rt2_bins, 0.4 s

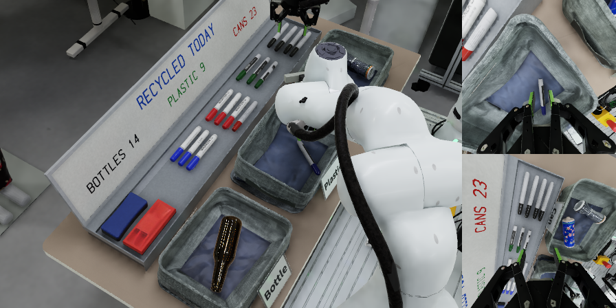R 558 -286 189, 0 -1 -100, -94 -34 0, 69. L 382 -43 73, 10 -8 -99, -61 -79 0, 35. Camera 98 865 1199, 30 -52 -80, -86 -51 1

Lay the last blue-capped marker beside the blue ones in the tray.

0 128 128 128 128 128 128 54 132 125 99 128 128 127 153
